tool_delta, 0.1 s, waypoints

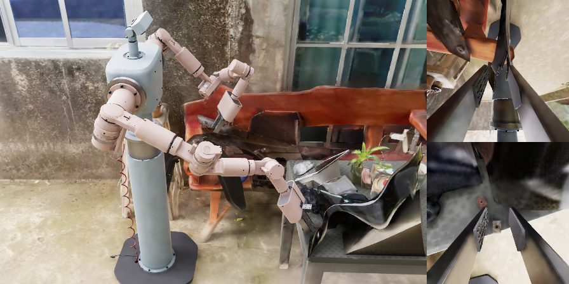R 381 1258 1239, 55 82 -18, -31 0 -95, 31. L 11 1151 1801, -48 87 -13, 25 0 -97, 30. Camera 1283, 0 56 83, 100 0 0

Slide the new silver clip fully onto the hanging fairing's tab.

R498499502501500499501 L498501503500500501499
